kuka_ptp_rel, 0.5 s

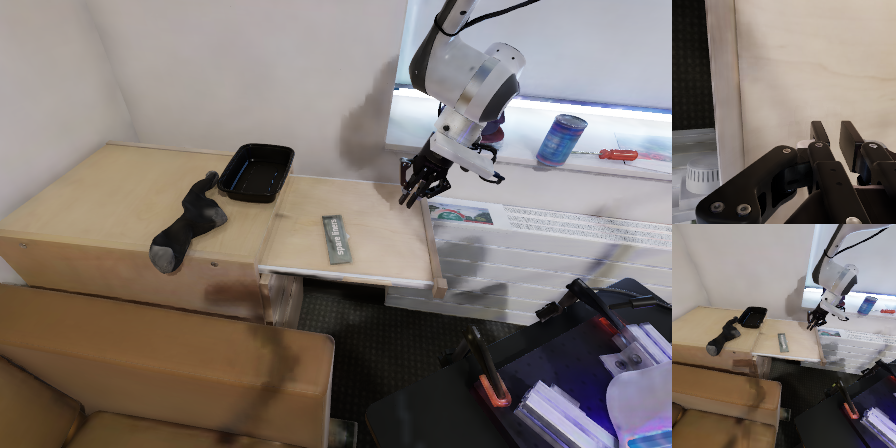R joints 7 37 -13 -121 60 141 -28, 540 -3 19, 4 42 -91, 50 78 38, 18. Camera 67 422 480, 67 -34 -66, -42 -91 5

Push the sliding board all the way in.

PTP_REL {A1 -8.35, A2 0.73, A3 -0.49, A4 -2.78, A5 1.18, A6 -3.65, A7 -9.75}
GRIP(18.3)
